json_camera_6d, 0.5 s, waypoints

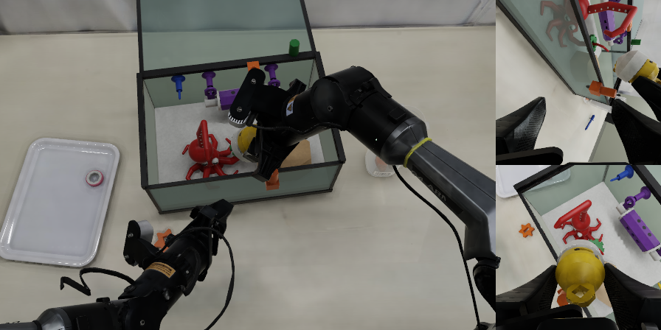R 16 -40 713, -43 19 88, 37 -85 37, 52. L -51 96 708, 43 -41 81, 32 -76 -56, 76. Camera 852, -1 -40 -92
{"right": {"position": [0.016, -0.040, 0.713], "rotation": [-0.819, -0.490, -0.297, 0.374, -0.850, 0.371], "gripper": 0.052}, "left": {"position": [-0.051, 0.096, 0.708], "rotation": [-0.844, -0.499, 0.198, 0.321, -0.765, -0.558], "gripper": 0.076}}

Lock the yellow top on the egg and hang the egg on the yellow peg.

{"right": {"position": [0.050, -0.090, 0.758], "rotation": [-0.998, -0.013, -0.057, 0.011, -1.000, 0.025], "gripper": 0.011}, "left": {"position": [-0.063, 0.104, 0.727], "rotation": [-0.435, -0.896, -0.090, 0.773, -0.320, -0.547], "gripper": 0.072}}
